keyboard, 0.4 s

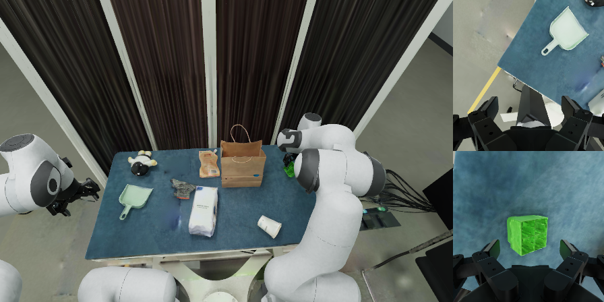R 372 1003 734, 0 100 0, -92 0 -40, 85. L -477 746 359, 0 100 0, 78 0 62, 85. Camera 1090, 1 78 63, 100 -2 0

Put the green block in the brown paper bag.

R> d2 f42 w4 x1 L> a1
